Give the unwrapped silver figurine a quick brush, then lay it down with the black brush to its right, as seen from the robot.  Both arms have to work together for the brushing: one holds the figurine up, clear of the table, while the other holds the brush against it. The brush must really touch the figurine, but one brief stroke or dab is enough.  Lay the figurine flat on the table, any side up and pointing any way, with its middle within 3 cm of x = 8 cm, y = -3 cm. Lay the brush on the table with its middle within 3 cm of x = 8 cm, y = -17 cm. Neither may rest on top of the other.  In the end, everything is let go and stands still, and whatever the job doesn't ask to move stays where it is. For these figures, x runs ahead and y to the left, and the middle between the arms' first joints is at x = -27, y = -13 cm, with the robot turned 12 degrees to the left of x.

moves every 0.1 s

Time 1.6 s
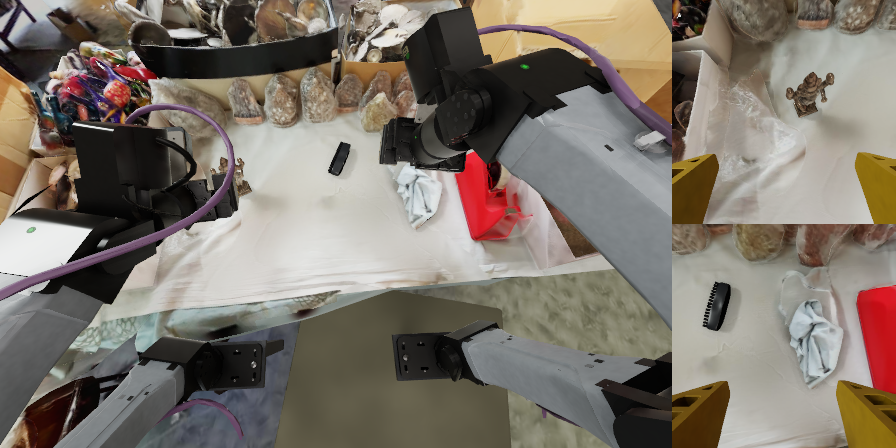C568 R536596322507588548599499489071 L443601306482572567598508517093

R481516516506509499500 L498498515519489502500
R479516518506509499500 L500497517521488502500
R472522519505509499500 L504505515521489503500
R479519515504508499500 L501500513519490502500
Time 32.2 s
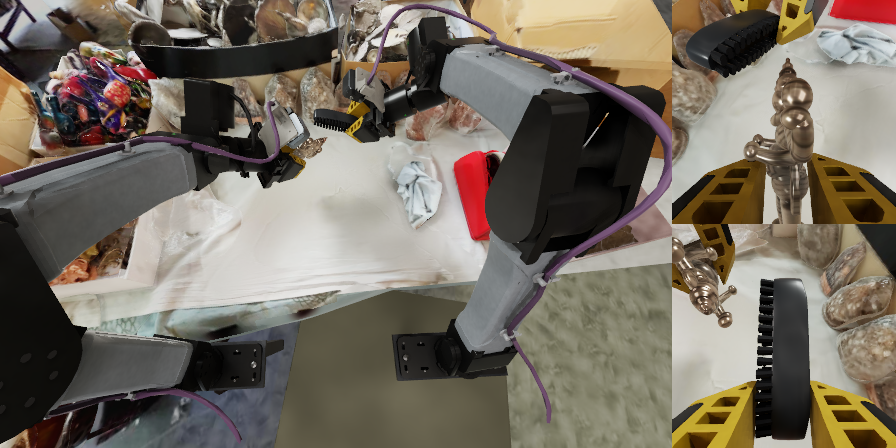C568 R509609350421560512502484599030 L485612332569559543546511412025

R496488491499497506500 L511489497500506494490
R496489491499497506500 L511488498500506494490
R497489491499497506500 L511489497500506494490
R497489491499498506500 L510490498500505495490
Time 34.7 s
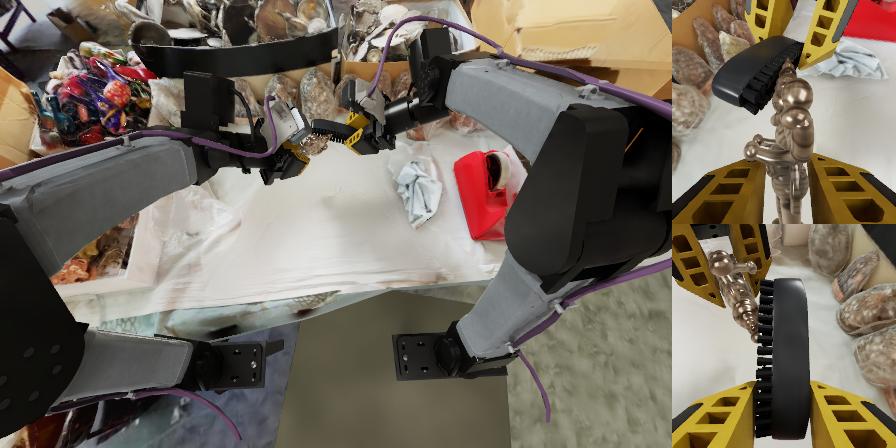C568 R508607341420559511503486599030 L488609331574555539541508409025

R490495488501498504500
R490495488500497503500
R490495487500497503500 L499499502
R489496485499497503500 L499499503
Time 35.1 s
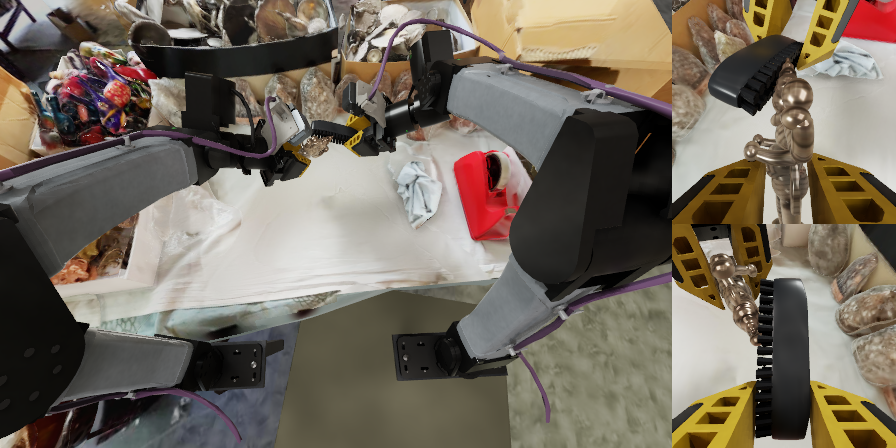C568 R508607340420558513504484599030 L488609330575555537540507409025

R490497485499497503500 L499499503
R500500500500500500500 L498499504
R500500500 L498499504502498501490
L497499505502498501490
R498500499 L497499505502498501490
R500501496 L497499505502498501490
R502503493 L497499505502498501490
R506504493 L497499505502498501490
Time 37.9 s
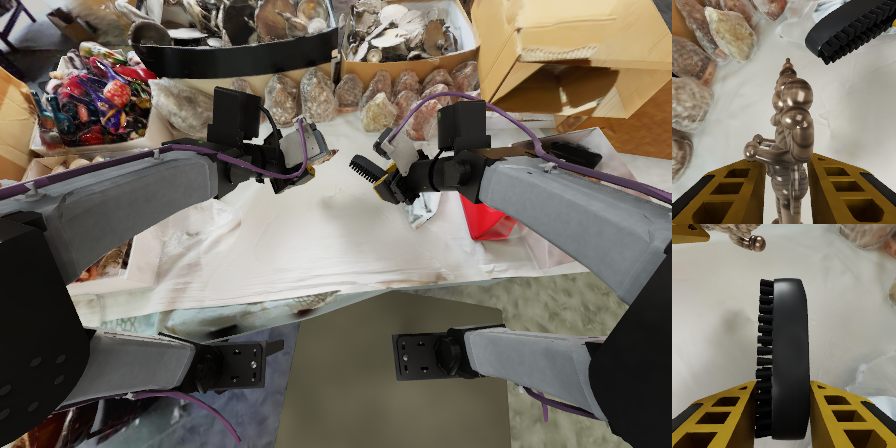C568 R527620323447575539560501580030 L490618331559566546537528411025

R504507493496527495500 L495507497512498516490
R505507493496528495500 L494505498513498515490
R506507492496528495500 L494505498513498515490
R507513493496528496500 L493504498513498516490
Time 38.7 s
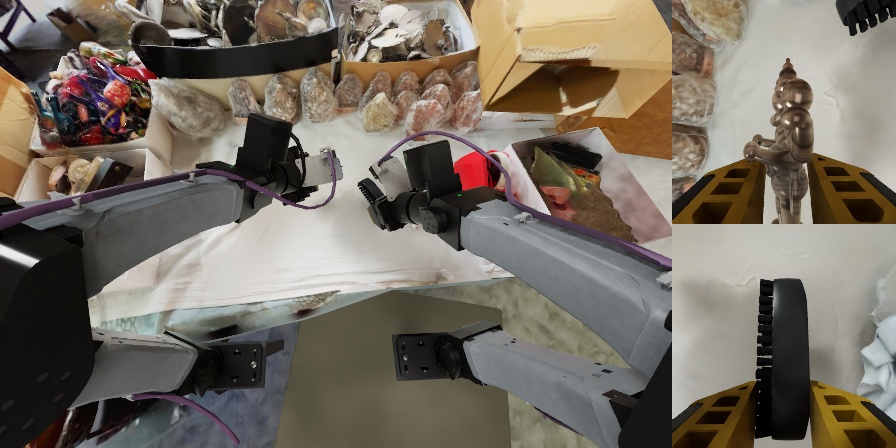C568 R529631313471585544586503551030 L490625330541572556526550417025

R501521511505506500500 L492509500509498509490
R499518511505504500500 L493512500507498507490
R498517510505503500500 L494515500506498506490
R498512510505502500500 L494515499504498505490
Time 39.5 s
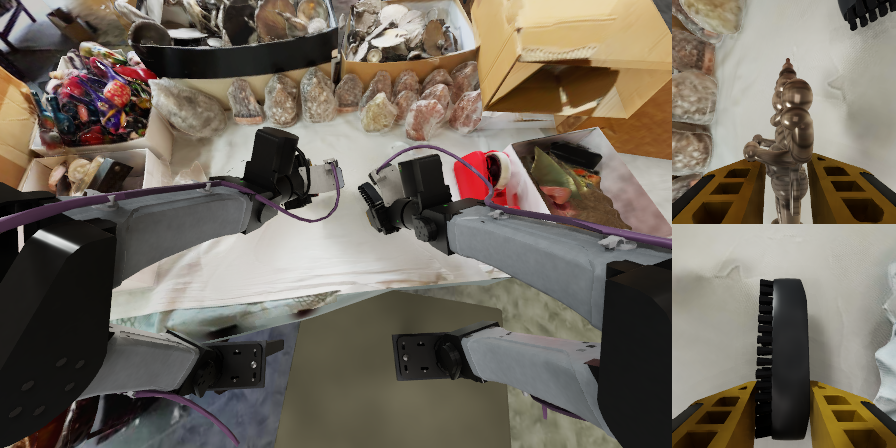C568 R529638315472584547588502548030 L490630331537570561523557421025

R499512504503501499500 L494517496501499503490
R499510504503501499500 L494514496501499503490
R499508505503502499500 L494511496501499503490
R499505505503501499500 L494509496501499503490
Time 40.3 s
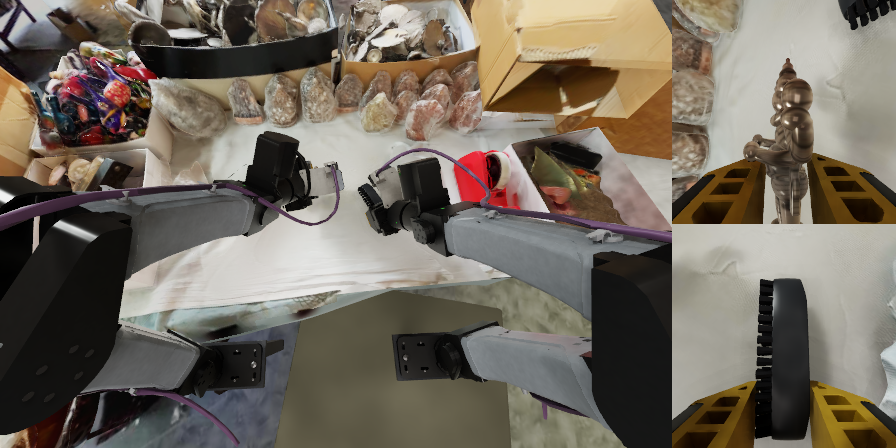C568 R529640315472583547588502548030 L490631331538569562523558422025

R499505504 L494510495500499504490
R499505504 L494509495500499504490
R499504503 L494509495500499504490
R499502502 L494509495500499503490
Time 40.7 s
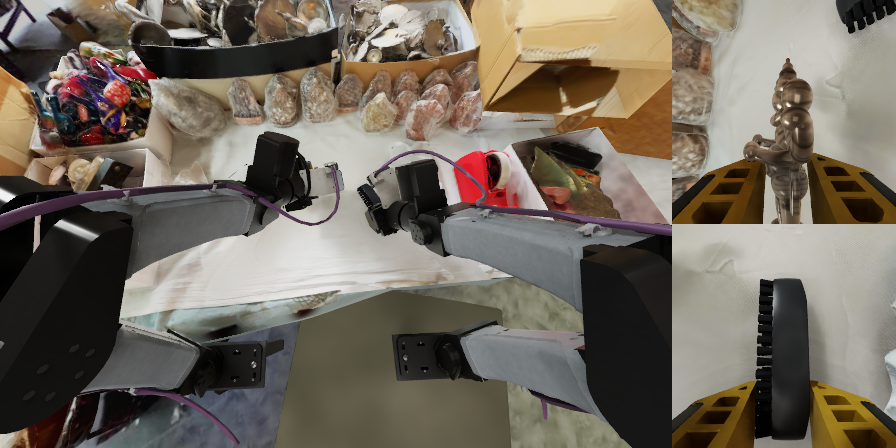C568 R528641315473583548588501548030 L490631331538569562523558422025

L494509495500499503490
L494509495500499503490
L494509495500499503490
L494509495500499503490
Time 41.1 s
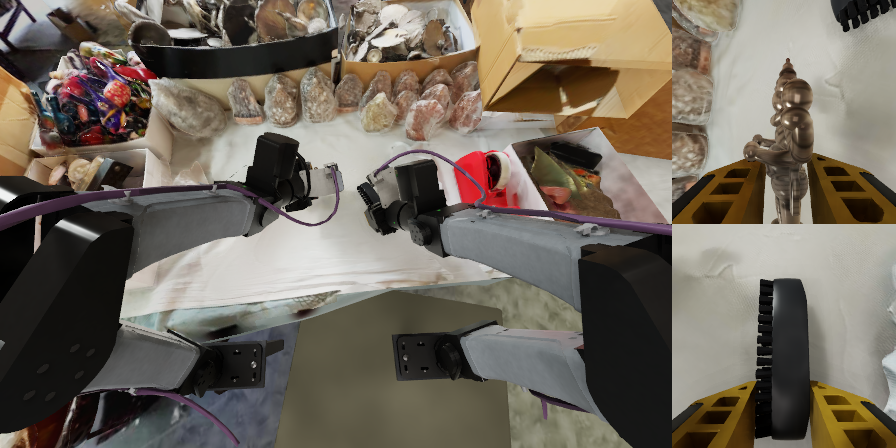C568 R528641316473583550588500548030 L490632331537569562523558422025

L494507496500499503490
L496504498
L498501500
hold
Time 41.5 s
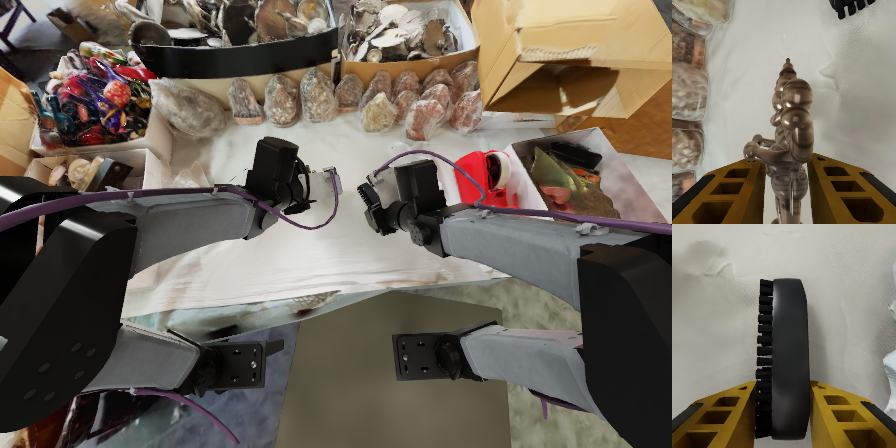C568 R528641316473583549588500547030 L489633330536570562522558422025

hold
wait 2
L499504499
L500507499
L500507499
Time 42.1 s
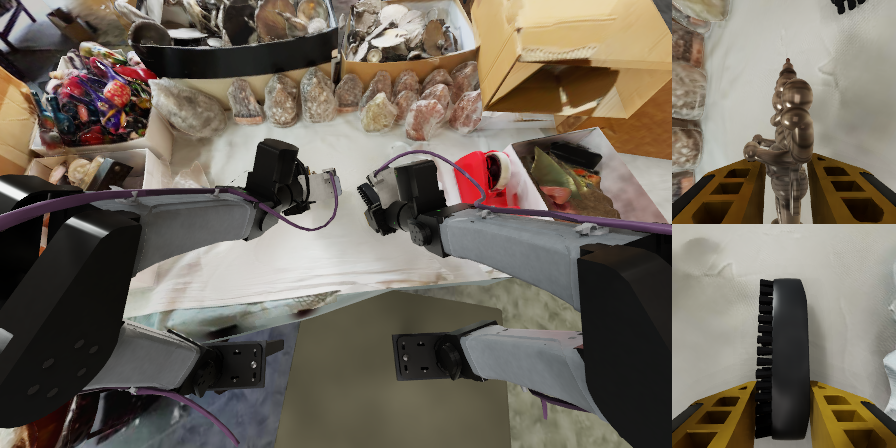C568 R528641316473583549588500547030 L488635330535570562522558422025

L500507500
L501506500
L501504501
L501505501
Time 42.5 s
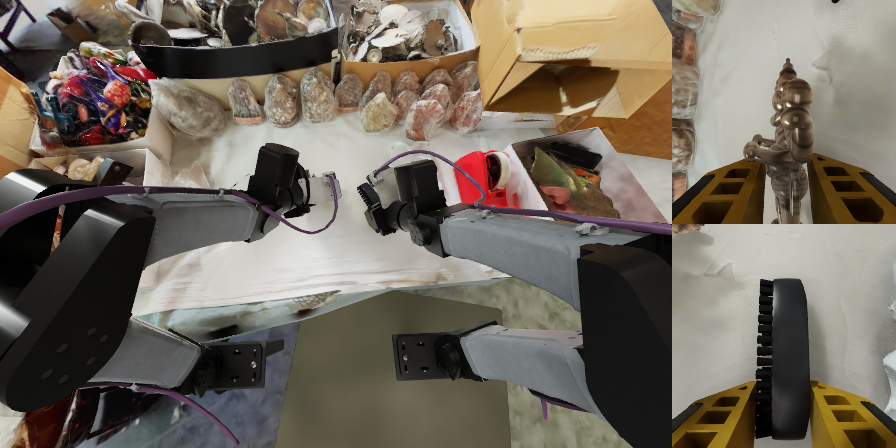C568 R528641316473583549588500547030 L488637329535570562522558421025

L501506501
L501505501
L501507500
L500510498
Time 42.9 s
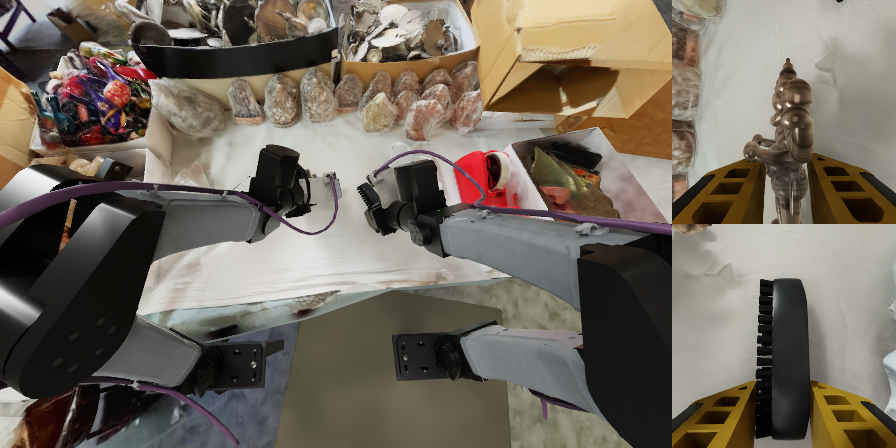C568 R528641316473583549588500547030 L489638331536569563523559423025

L500510497
L500500500500500500490
L500500500500500500490
hold
hold
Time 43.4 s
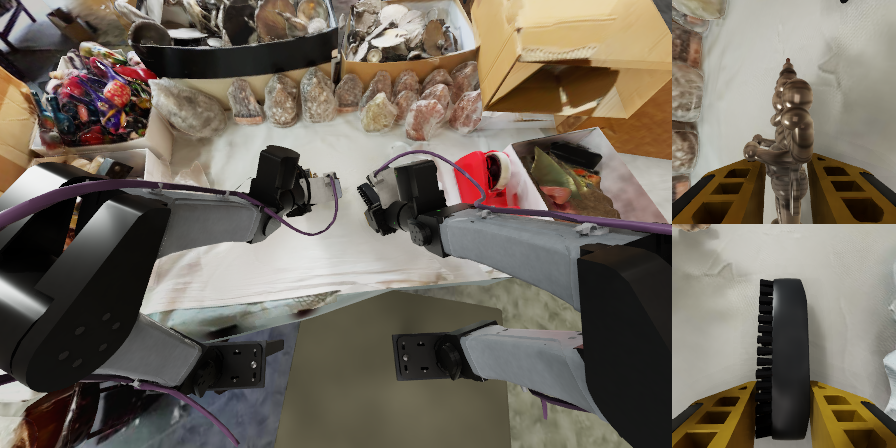C568 R528641316473583549588500547030 L489638331536568564523560424025

R501500500500500500528 L500499498500500500514
R501500499499500500528 L501498497500500500507
R500500500500500500516 L501497494500500500513
L500496492499500500507
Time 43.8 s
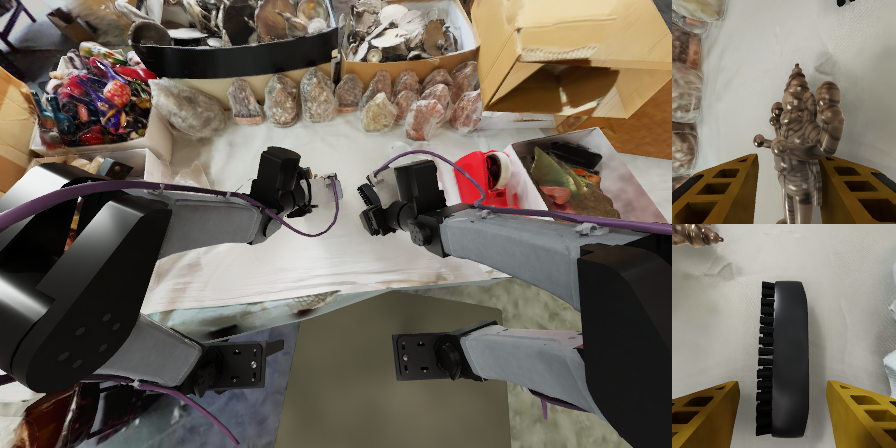C568 R528641316473583549588500547056 L489638330536568564522561424038

L499493489499500500516
L499491486499499500512
R502486496 L498487481499500500518
R504471493 L497483479498499500513
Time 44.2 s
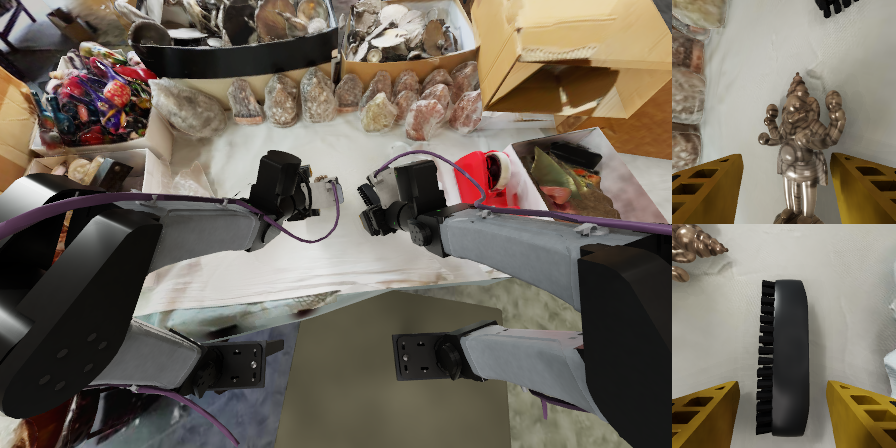C568 R529640315473583549588500547056 L490636328537566565521562425060

R504470493 L496485484498498500506
R504459495 L494474484497498500500
R505454495 L492466481495498501500
R506446493 L490453480494498501500
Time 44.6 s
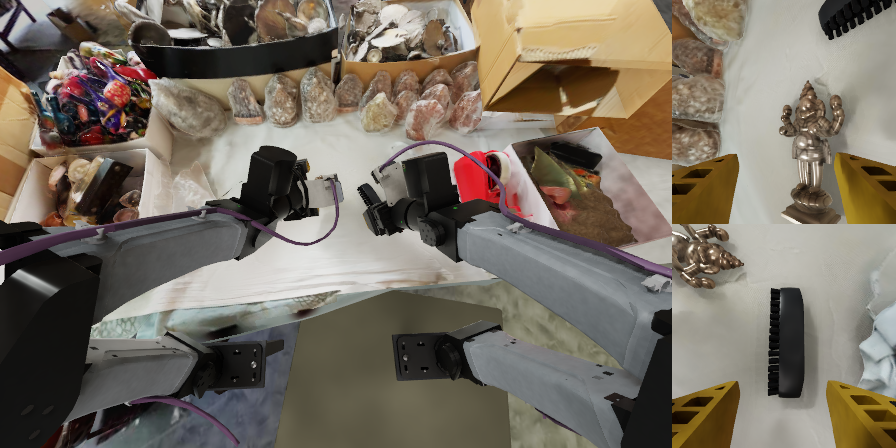C568 R529630313473583549588500547056 L489626325537564567522564426063

R507441491 L492445482494498500500
R506459491 L494463487494498501500
R505478492497500499500 L494485487492498501500
R505492493496500499500 L494505486490498502500
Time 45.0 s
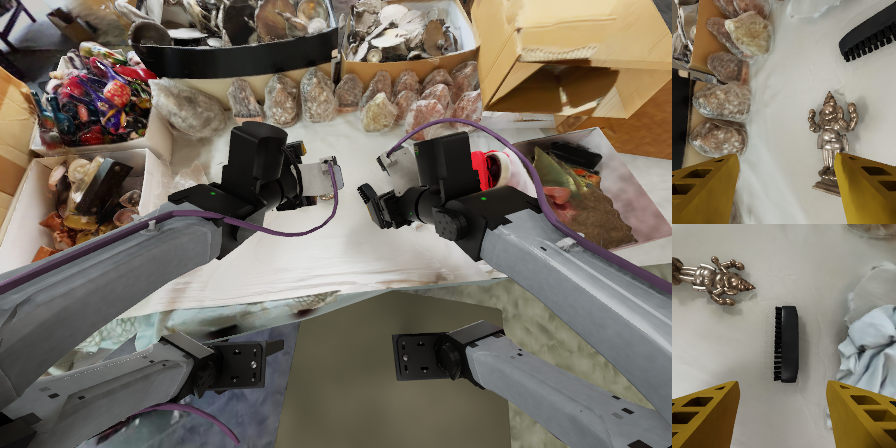C568 R530620311473582550588500547056 L489613324538563568522565427063

R504493496 L495507488491498502500
R503490500 L496502492494498501500
R502488503 L497499494496499500500
R502488503 L498498495496499500500
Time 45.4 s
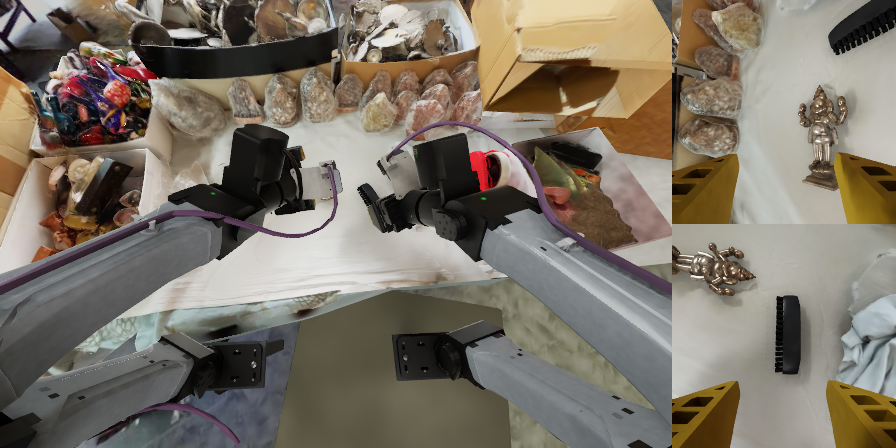C568 R530621310474584547588501547056 L488615322536566566521563425063

R502487504 L498498495496499500500
R502487504 L498498495496499500500
R502487504 L498498495497499500500
R502487504 L498497495497498499500
R502487505 L498496496497499499500
R502487505 L499496496
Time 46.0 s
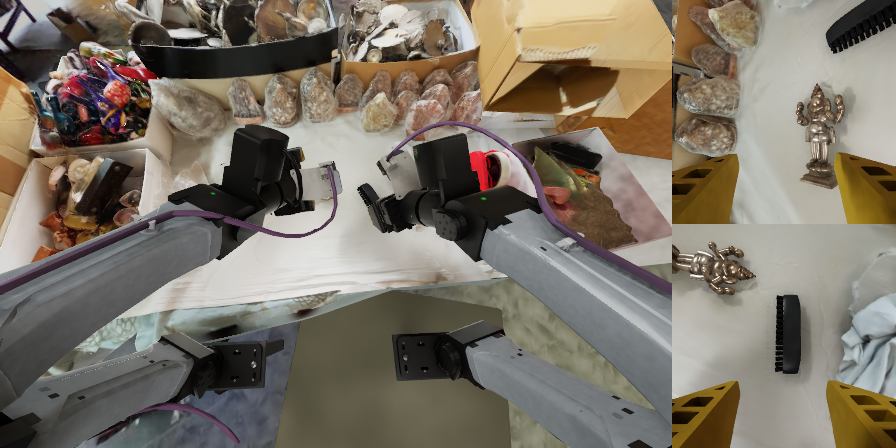C568 R530621310474584547588501547056 L488615322536567565521562424063

R502487504 L499496497
R502487504 L499495497
R502487505 L499495497
R502487505 L499495498
R502487505 L499494498
R502487505 L499495498
R502487505 L499494498
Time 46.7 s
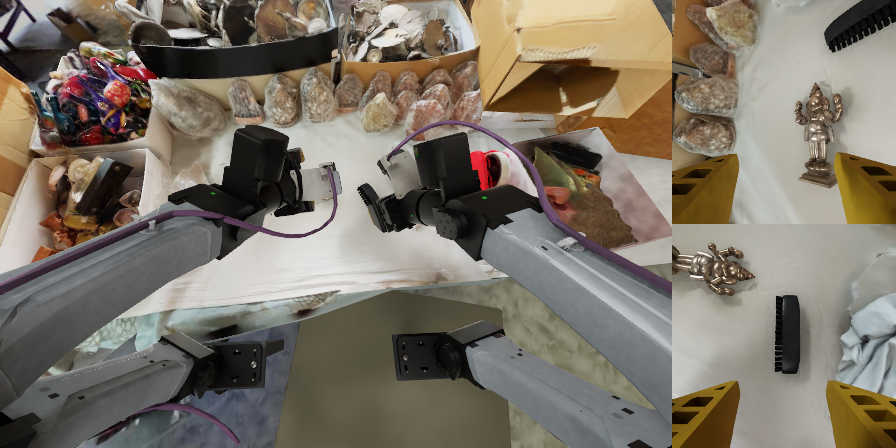C568 R531621310474584548588501547056 L488616322536567565521562424063

R502488504 L499494498
R501491502 L499494498
R500495500 L499494498
R499495499 L499494498
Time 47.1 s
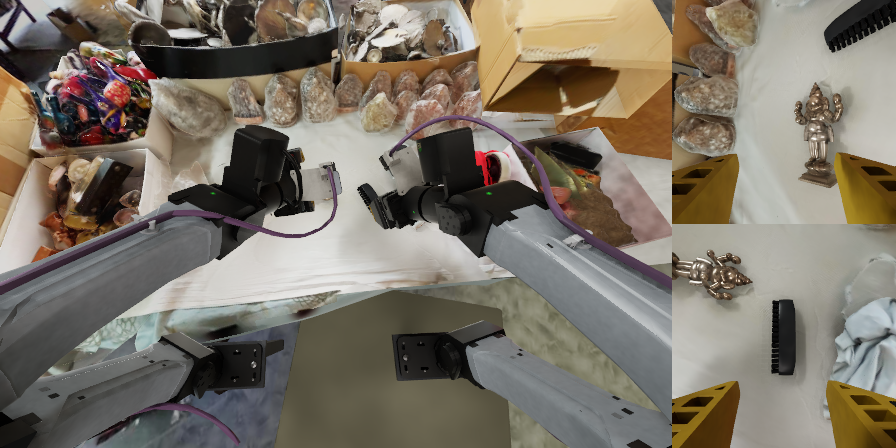C568 R531619311474584548588500547056 L488616322536567565521562424063

R499495500 L499494498
R499495500 L499495498
R499495500 L499496498
R499495500 L499497499
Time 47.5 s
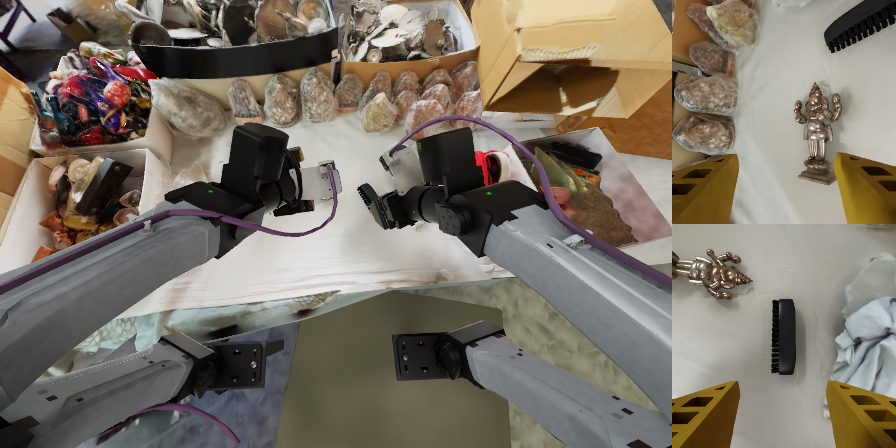C568 R531619311474584548588500547056 L488615321536568564522561423063

R499495500 L499498499
R499495500 L500497500
R499495500 L500497500
R499495500 L500497500
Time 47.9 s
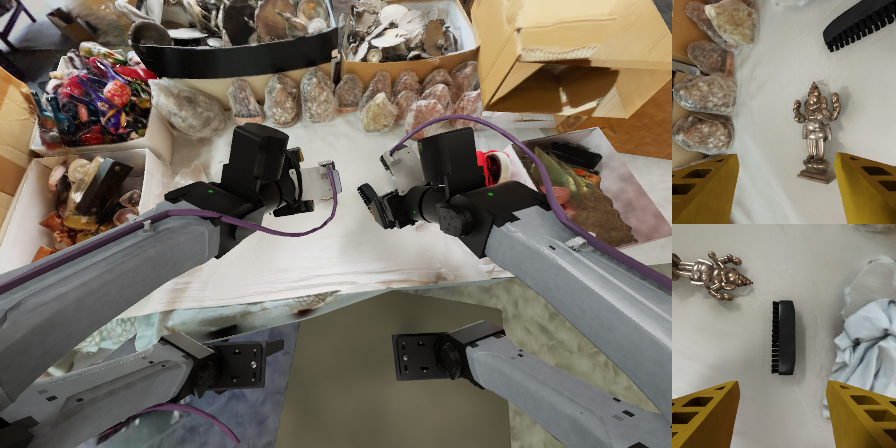C568 R531619311474583549588500547056 L488615321535568564522560423063

R499497500 L500497500
L500497500
L500497500
L500497500
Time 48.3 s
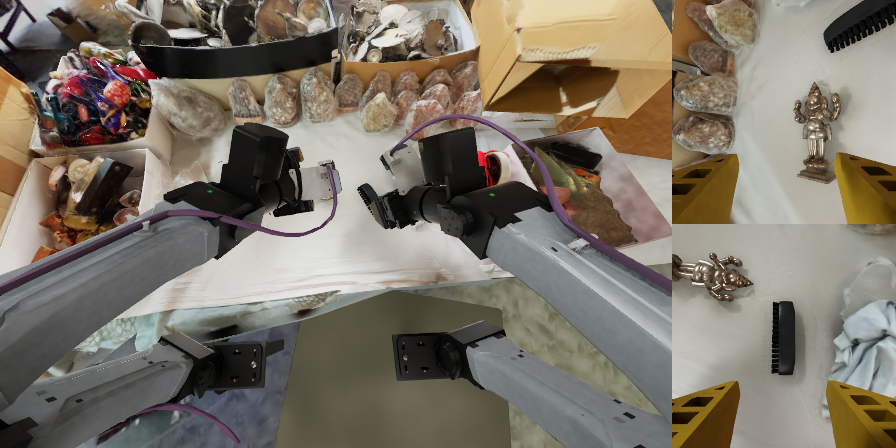C568 R531618311474583549588500547056 L488615321536568564522560423063

L500498501
hold
hold
hold
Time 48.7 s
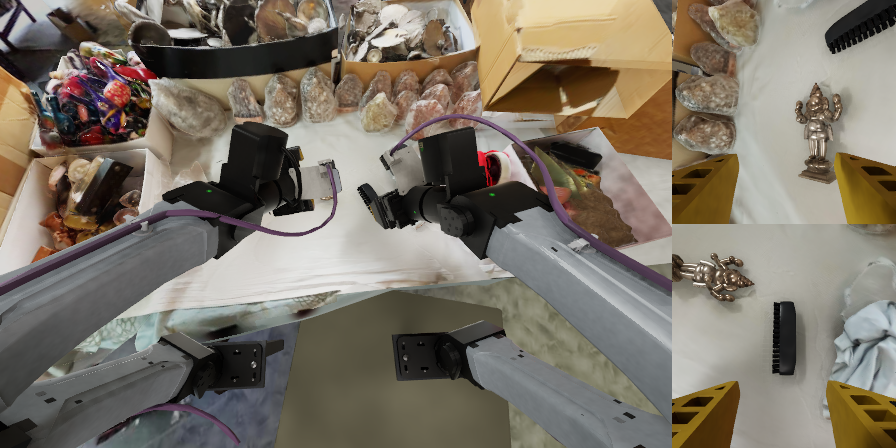C568 R531618311474583549588500547056 L488614321536568564522561424063

hold
hold
hold
hold
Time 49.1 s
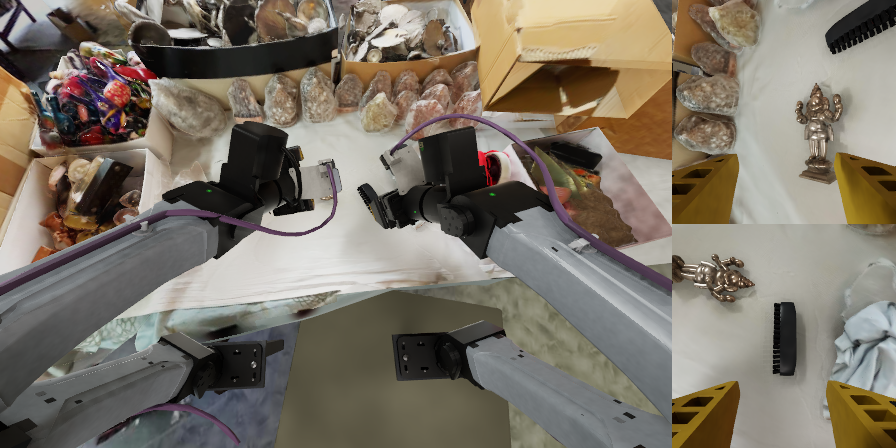C568 R531618311473583549588500547056 L488614321536568564522561424063

hold
hold
hold
hold
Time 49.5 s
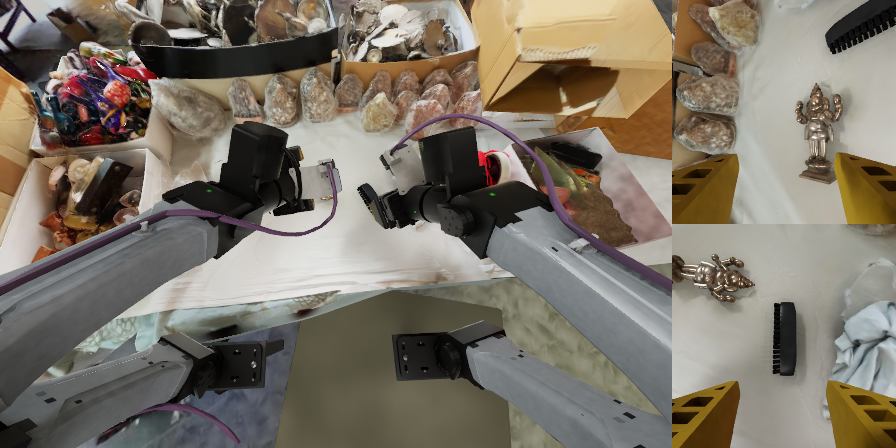C568 R531618311473583549588500547056 L488614321536568564522561424063

hold
hold
hold
hold
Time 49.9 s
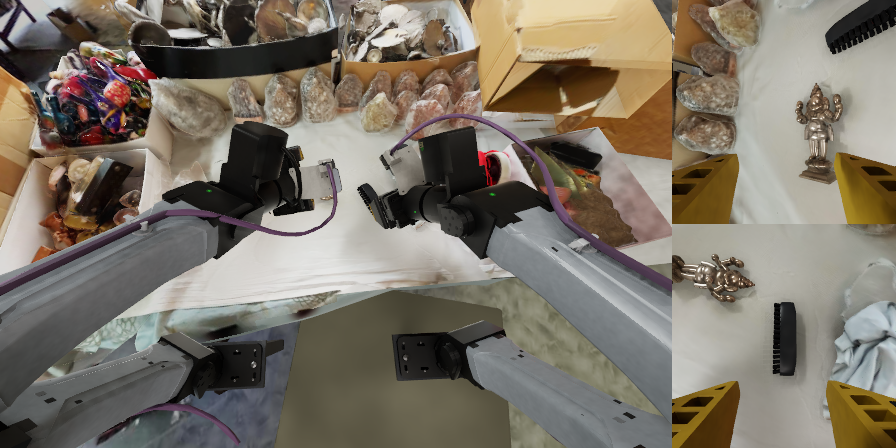C568 R531618311473583549588500547056 L488614321536568564522561424063

done
